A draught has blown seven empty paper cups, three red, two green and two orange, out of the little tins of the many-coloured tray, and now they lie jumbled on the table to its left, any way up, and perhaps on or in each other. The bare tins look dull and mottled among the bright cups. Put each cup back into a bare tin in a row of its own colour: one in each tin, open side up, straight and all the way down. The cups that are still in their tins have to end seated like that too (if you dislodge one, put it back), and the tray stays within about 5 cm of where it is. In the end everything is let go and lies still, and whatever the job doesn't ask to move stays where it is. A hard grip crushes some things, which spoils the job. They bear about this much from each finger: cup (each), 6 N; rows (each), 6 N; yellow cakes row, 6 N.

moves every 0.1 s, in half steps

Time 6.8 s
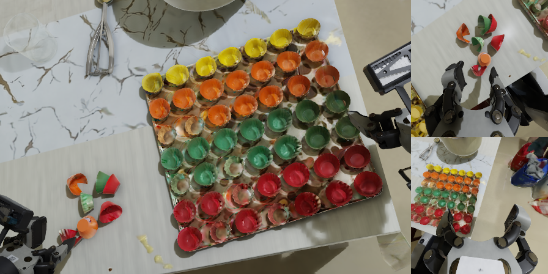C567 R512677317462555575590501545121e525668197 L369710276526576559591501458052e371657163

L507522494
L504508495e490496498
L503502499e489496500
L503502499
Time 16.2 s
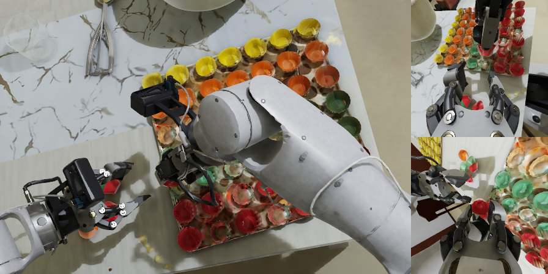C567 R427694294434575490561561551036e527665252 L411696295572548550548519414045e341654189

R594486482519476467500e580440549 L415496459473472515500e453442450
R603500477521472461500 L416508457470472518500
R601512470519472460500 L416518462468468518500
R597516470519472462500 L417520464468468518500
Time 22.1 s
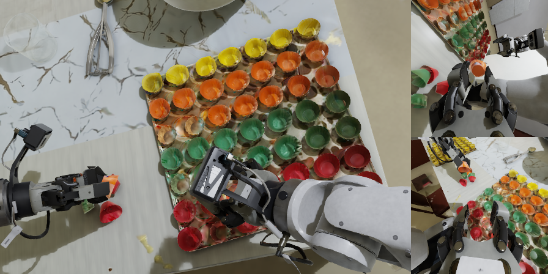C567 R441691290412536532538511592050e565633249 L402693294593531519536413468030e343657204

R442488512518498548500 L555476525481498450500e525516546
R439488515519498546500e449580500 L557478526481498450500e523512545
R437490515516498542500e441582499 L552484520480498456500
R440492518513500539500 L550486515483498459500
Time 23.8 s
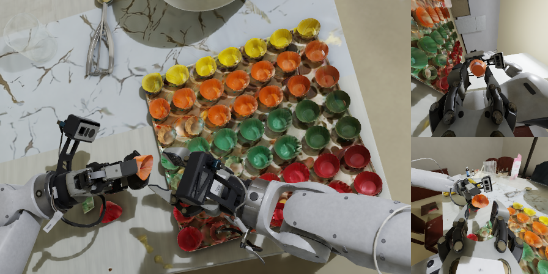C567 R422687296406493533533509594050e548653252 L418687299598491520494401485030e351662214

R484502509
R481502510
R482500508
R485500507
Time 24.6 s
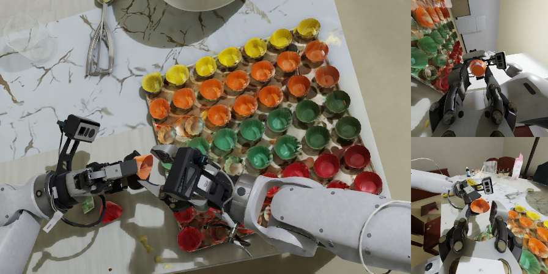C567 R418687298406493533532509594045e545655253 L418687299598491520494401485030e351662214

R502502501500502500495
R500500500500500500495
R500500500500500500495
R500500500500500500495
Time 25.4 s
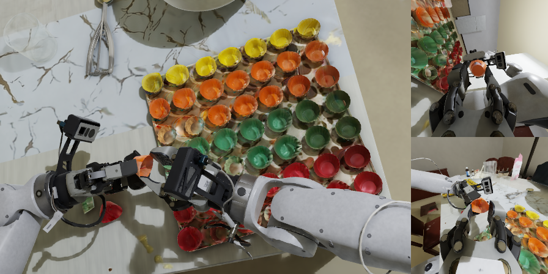C567 R418687298406493533533509594036e545655253 L418687299598491520494401485030e351662214

R500500500500500500509
hold
hold
hold
hold
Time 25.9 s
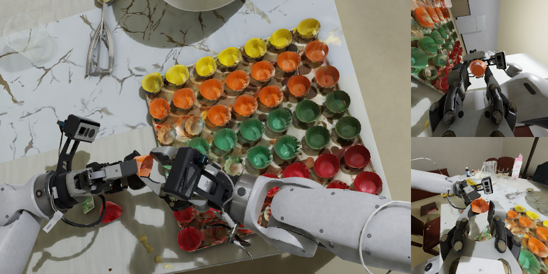C567 R418687298406493533533509594036e545655253 L418687299598491520494401485030e351662214

L500500500500500500521
L500500500500500500521
L500500500500500500514
hold
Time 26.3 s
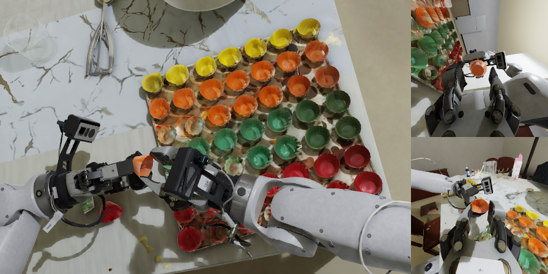C567 R418687298406493533533509594036e545655253 L418687299598491520494401485050e351661214

hold
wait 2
R515502495497500497500 L480502497502502501500
R529504492497500492500 L460504491506504502500
R537510497492502476500 L444506496521506512500
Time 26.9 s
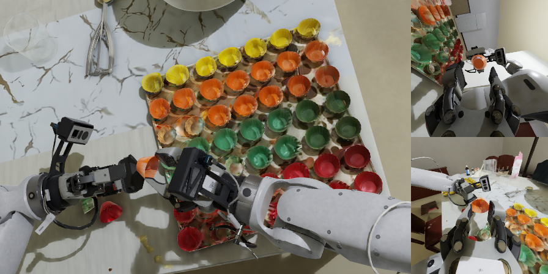C567 R421688297406499534533510594036e548653253 L413688297598493517496402480050e349660214

R537514503486502463500 L441506497537510520500e460470526
R529506515483500459500 L440506505548498531500e447464499
R522506526484502458500 L443510504551488541500
R518502532484502458500 L449510498549486544500
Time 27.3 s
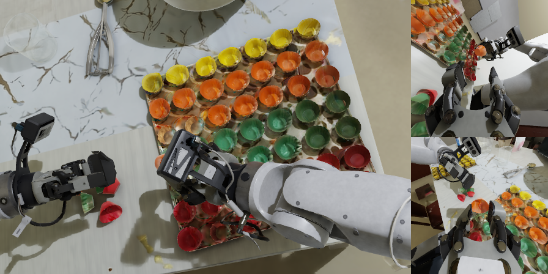C567 R427692300411532532538512592036e554645255 L401690298597512520521417449050e341655212

R513502533484500458500 L451508501547486546500
R509502538486500458500e479496533 L452508501542492546500
R503502537486502458500e465504540 L452510501538498546500e500502460
R498504538485502460500 L454512504532512544500
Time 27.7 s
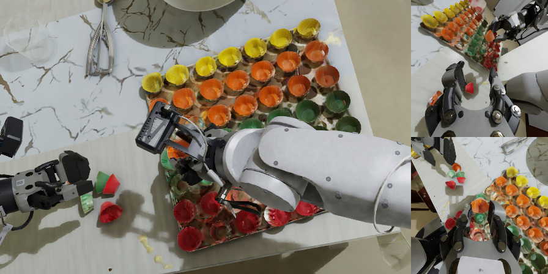C567 R430695306427563527542511590036e549643263 L390693298588537530546448428050e337651205

R495504541485500460500 L457512507527524542500
R496508545484502458500 L457516512524540539500
R494508543484502458500 L451530501517554541500
R493512540484500458500 L433548490520574544500e460236731
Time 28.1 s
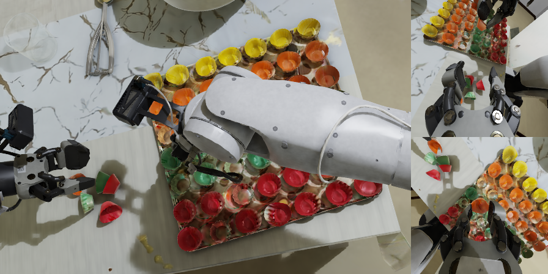C567 R431699313452586517547508588036e535641275 L393694302586547519537466414050e327637218

R491516541484500458500 L389560488526590550500e516248750
R491520541484500458500e395480550 L345570486534608556500e553290738
R490524537484500458500e389474544 L306572486542626563500e585324727
R491530531484502462500 L289566486547628567500e592352693
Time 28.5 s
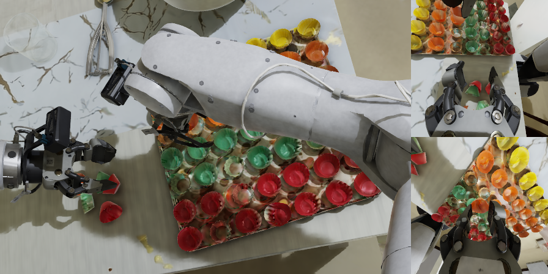C567 R431704321480598506549505587036e516637285 L397705303584554503514484402050e329624240

R492532527486500465500 L287554486549628568500e590376658
R494530515491500477500 L309536485536606558500e576406616
R493524506495500490500e462476511 L349520488522576545500e557440575
R499516502e486480510 L413506499508536524500e530472535
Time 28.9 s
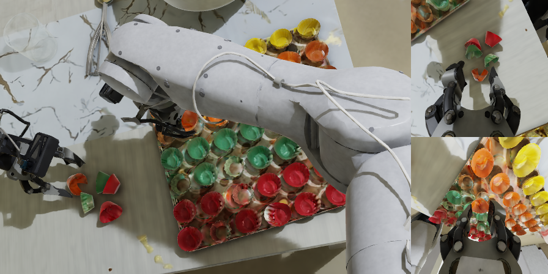C567 R430709323493600499550504587036e503634288 L373712302562576479467501406050e339612256

R505504508 L477504500500508506500
hold
L503502497
L503502497
L503500497
hold
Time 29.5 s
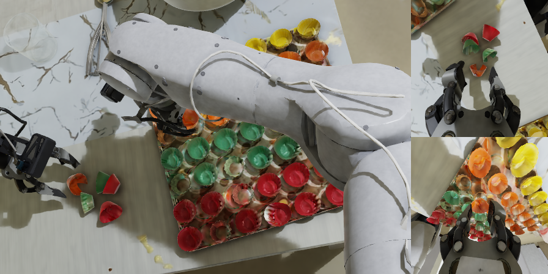C567 R431710324494600500550503587036e502632288 L371713302560577478465500406050e340612257

hold
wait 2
R500504500 L500506500
R500508500 L500510500
R501508498 L502508501
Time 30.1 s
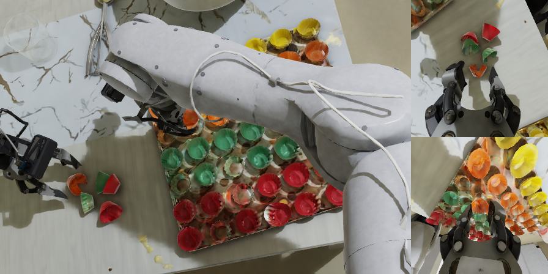C567 R431710324494600500550503587036e502632288 L372714302560577478465500406050e341613258

R501508498e500484506 L502508501
R501510498e499480508 L502510501
R503508503 L501510498
R502510501 L500510500
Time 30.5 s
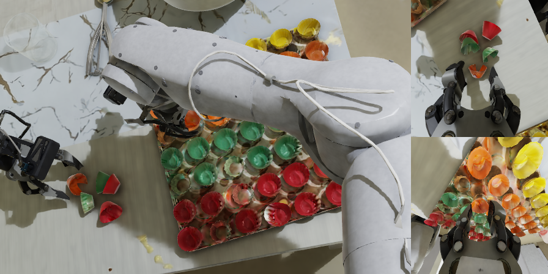C567 R431712324494600500550503587036e501630289 L372716302560577478465500406050e342614258

R500510500 L502512501
R501512498 L502512501
R499512497e496488505 L502512501
R499514497e496486505 L500512500
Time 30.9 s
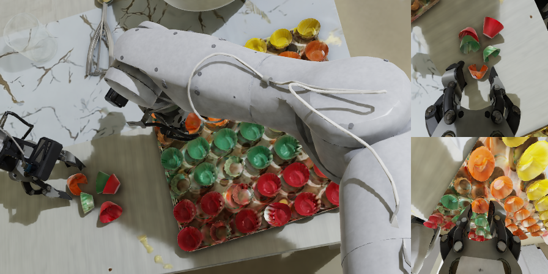C567 R430715324494600500550503587036e501630289 L372718302560577478465500406050e343616258

R503506503 L501508498e508498507
R502502501501502498516 L502502501500500500495e506494507
R500500500500502500516 L497498501501502503495
R500498500500500500510 L499498502502500501495
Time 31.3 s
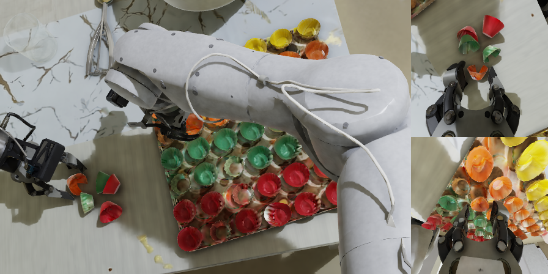C567 R430715324495600500550502587050e500629290 L372719301560577478465500406046e344616259

L499498502500500500495
L499498502500500500495
L500500500500500500495
L501500498500500500495
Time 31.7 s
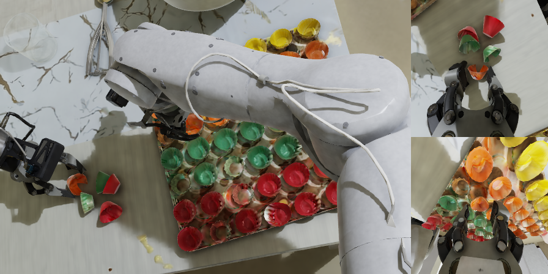C567 R430715324495600500550502587051e500629290 L372719301560577478465500406040e344616259

L500500500500500500495
L499500502500500500495
L499498502500500500495
L503500499500500500495
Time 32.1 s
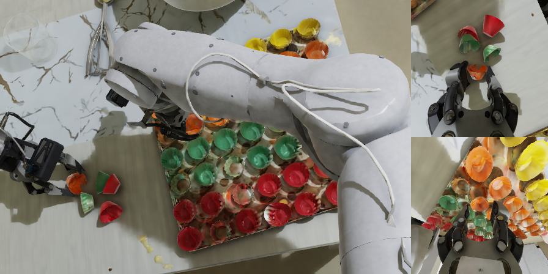C567 R430715324495600500550502587051e500629290 L372719302560577478465500406036e344616259

L503500499500500500495
L499498502500500500509
hold
hold
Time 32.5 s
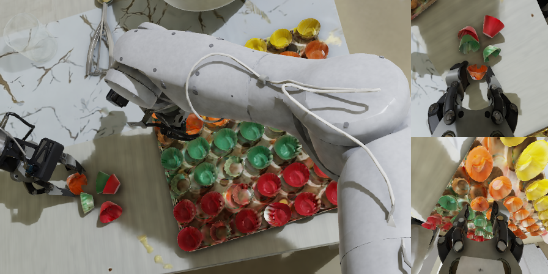C567 R430715324495600500550502587051e501629290 L372718302560577478465500406036e343615259

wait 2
R501482498499502504500 L501480498501498498500
R499464497497504507500 L503458499501496498500
R499446487493514519500 L527442502507480488500
R499438474489522530500 L553436501513466477500
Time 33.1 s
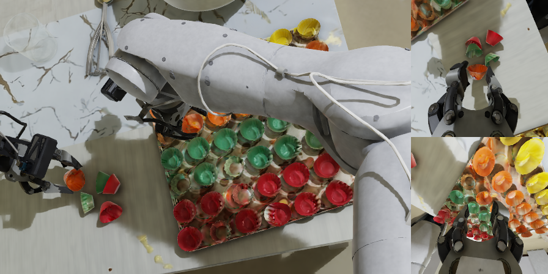C567 R430707321485599496555511583051e508628290 L375711302565575486474505404036e337609254

R503440465486526537500 L576448492513460473500
R504448456483528539500 L590462494513460471500
R502458449483528539500 L601472487513462471500
R501464447483528539500 L601482483510460474500
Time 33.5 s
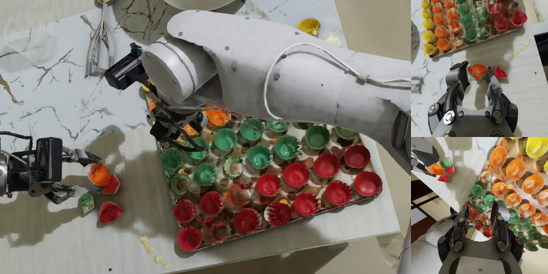C567 R428696311457590491563537568051e526632285 L393704302578561516506518402036e326608241

R499474442481528540500 L603484481508460473500
R494480442481528540500 L603486481511462472500e487546461
R488496446483526534500 L594488482509466476500e494552470
R482506452484524530500 L587490484507468477500
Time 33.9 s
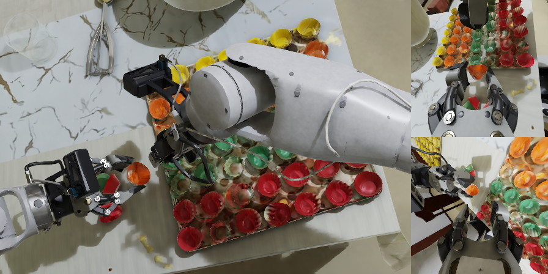C567 R425692301433573492561561550051e539640275 L412700300579544543536523410036e323615235

R480516467490516520500 L562488489504480484500
R484522481495508509500 L543490488499492491500
R488512491 L517492500501496496500
R494502498 L509496499
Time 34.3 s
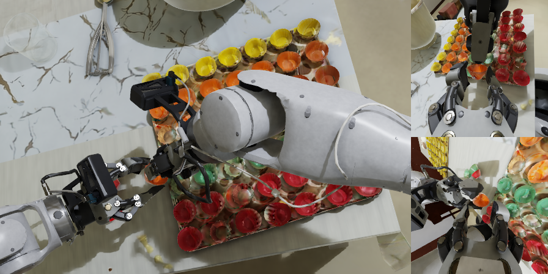C567 R423694297428569493559567545051e540644271 L419699299578539549543522413036e324619235

hold
hold
R493506502
R489510500
R487516499
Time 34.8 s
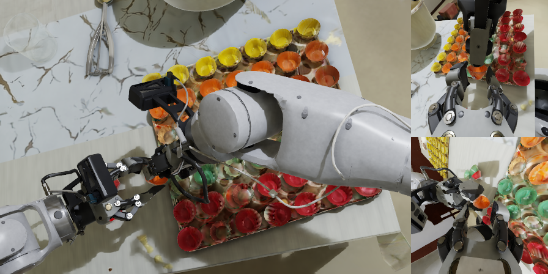C567 R421695297427568493559567545051e539645271 L419699299578539549543522413036e324619235

R486518497
R484518496
R486514497
R492508499500500500495
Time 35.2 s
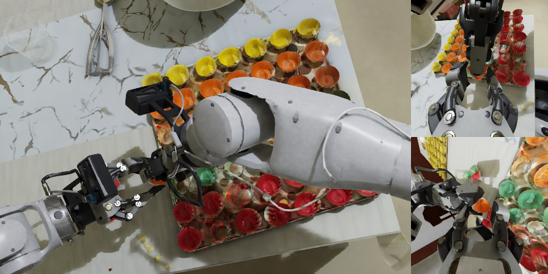C567 R419698297427568493559567545050e537646271 L419699299578539549543522413036e324619235

R496504499500500500495
R498504499500500500495
R500504500500500500495
R500502500500500500495
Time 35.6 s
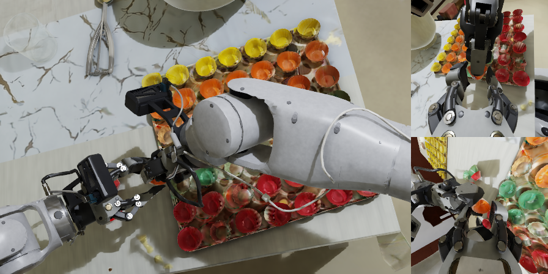C567 R419698297427568493559567545044e537646271 L419699299578539549543522413036e324619235

R500500500500500500495
R500500500500500500495
R500500500500500500495
R500500500500500500495
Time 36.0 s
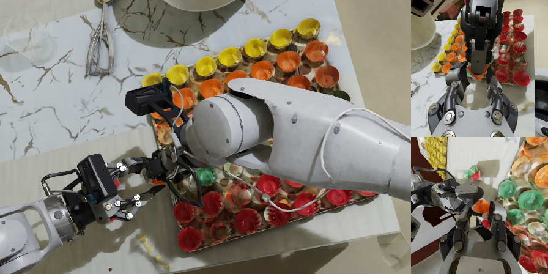C567 R419698297428569493559567545038e537646271 L419699299578539549543522413036e324619235

R500500500500500500495
R500500500500500500495
R498500499500500500495
R498498499500500500495
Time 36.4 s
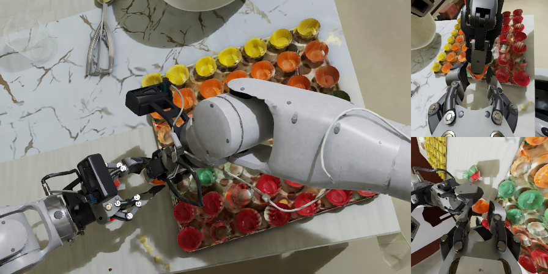C567 R419699297428569493559567545036e537646271 L419699299578539549543522413036e324619235

R500498500500500500509
hold
hold
hold
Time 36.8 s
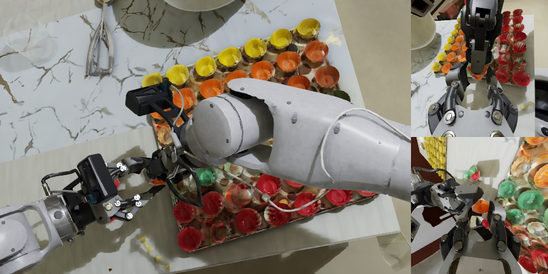C567 R419699297428569493559567544036e537646271 L419699299578539549543522413036e324619235

L500500500500500500514
L500500500500500500514
L500500500500500500510
hold
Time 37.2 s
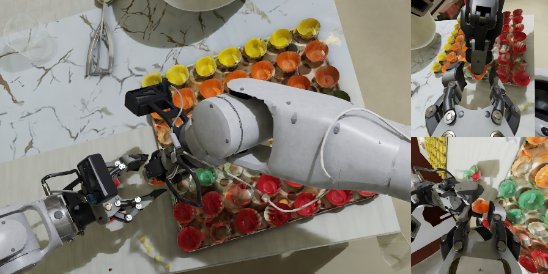C567 R418698296428569493559567545036e537646271 L419699299578539549543522413050e324618234

hold
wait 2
R514490503501498496500 L483492489
R525478507503496493500 L465484478
R520480527509492476500 L429484473497506503500
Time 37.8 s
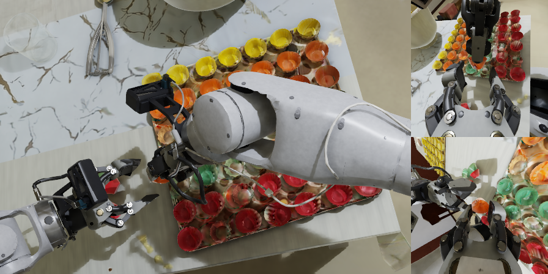C567 R422697298432573492562563547036e536643273 L415697295579539547542521412050e322616231

R511488545514486463500 L407486469495514507500
R489498558518482458500 L387500483496514511500
R480510565517482455500 L382512490496516511500
R472520562517482455500 L382528496496518511500e493496478
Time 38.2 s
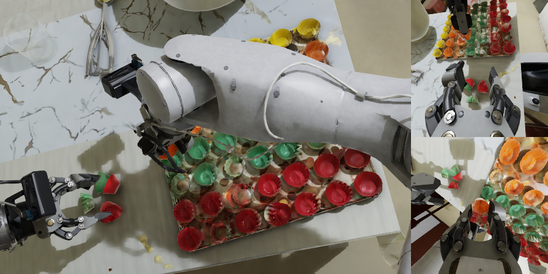C567 R422698309459591494571536560036e521634285 L394697290583545533528519406050e318610224

R470528563518484453500 L383542498493518512500e501510496
R471536553516484459500 L404556506494514511500
R472540547514484463500 L426566510496514509500
R481538527509490476500 L457558505497510507500
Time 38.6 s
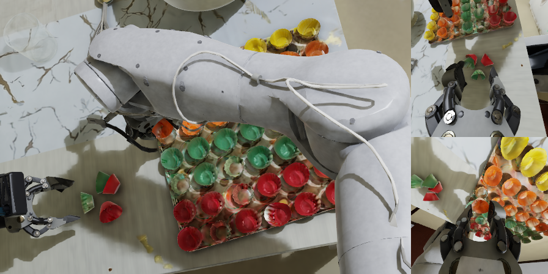C567 R418706320486599501571510570036e499628290 L377708291583551523516517403050e319614227

R485530511504496489500 L478546502
R497518503 L494524500
R498508499 L496510499
hold
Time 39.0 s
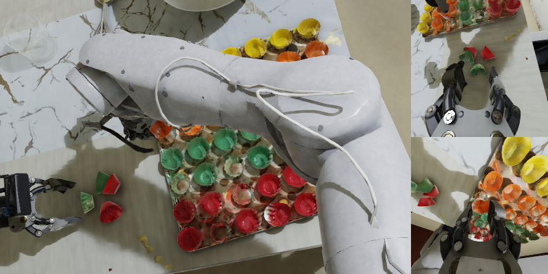C567 R417709320489599502571507570036e494628289 L376712291582552522515517403050e321616230

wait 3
R500508500 L498506499500498500500
R500510500 L500510500
R501508498 L502508501498496499500
R500508500 L502508501
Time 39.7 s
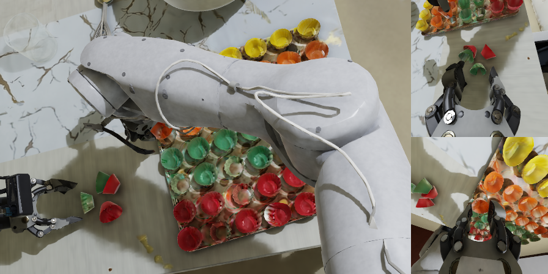C567 R417710320489599502571507570036e493628289 L376713291582552523517516403050e321617230

R500510500 L500510500
R500512500 L501512503
R499508497 L501506503
R501508498e495492502 L501506503
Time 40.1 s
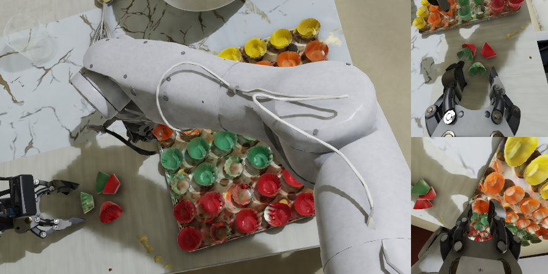C567 R417712320489599501571507570036e493629289 L376715291582553523517516403050e322618231

R500510500e493492502 L499510504
R500508504 L499512504
R499504502 L499506502
R499506497 L499506502
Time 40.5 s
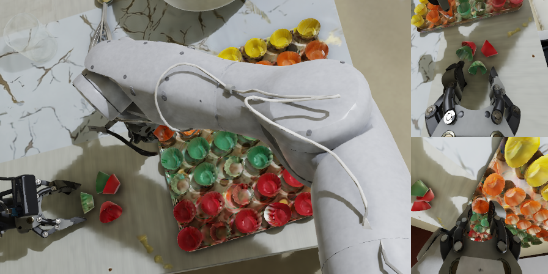C567 R417714321489599502571506570036e492628289 L376717292582553523517516403050e323619232

R499510497 L499510502
R501508498 L501508503
R500504500500500500516 L502502501500498500495
R500502500500500500516 L499500502500498500495
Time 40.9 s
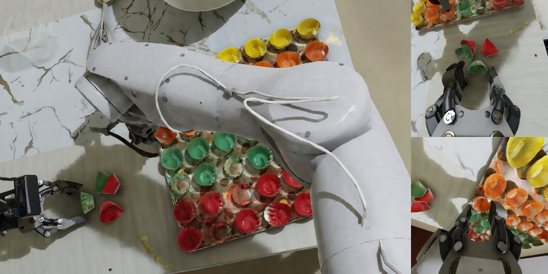C567 R417715321489599502571507570045e492629289 L376718292582553523517516403048e323620232

R500500500500498500510 L500498500500498500495
L499498502500498500495
L499498502500500500495
L497500501500500500495
